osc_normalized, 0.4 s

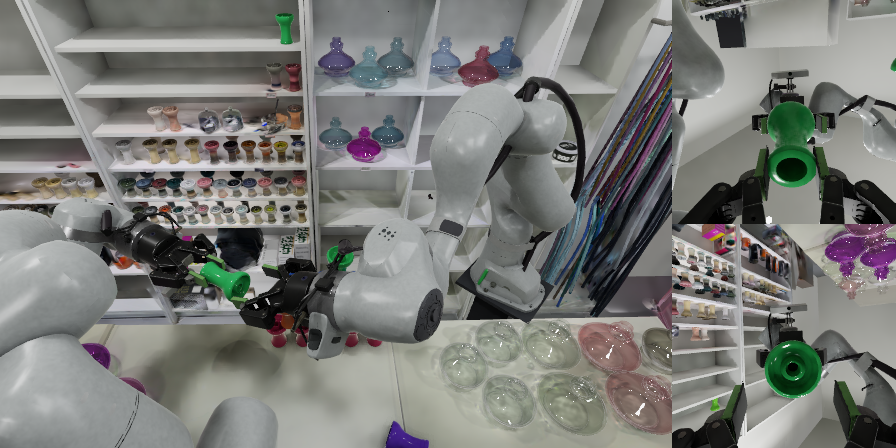R 218 255 606, 90 23 -38, -25 97 0, 80. L 312 285 594, -97 -26 1, 26 -97 0, 43. Camera -206 473 1136, 53 -55 -65, -72 -69 0

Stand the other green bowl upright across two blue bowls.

[0.132, 0.032, -0.058, 0.000, 0.000, 0.000, -0.82, 0.000, 0.000, 0.000, 0.000, 0.000, 0.000, 0.94]
